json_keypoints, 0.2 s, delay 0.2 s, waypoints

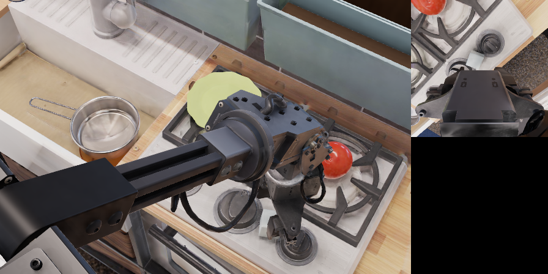R 233 -56 76, 2 1 -100, -71 -70 -2, 41. Camera -11 -128 600, 45 29 -84, 54 -84 0
{"arm": {"points": [230.2, -57.1, 195.5, 254.8, -34.8, 76.2, 211.1, -77.6, 74.8]}}

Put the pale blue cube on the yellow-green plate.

{"arm": {"points": [241.4, -54.0, 187.5, 267.3, -39.9, 67.4, 214.2, -67.2, 67.6]}}
